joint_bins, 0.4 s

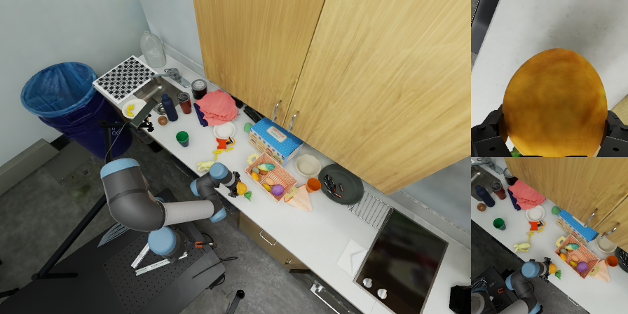R joints -203 -85 138 -161 -97 -142, 448 -80 90, 24 -24 -94, 87 48 10, 63. Camera 123 -327 1272, 35 29 -89, 64 -77 0

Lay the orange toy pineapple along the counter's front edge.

128 143 131 110 128 128 69
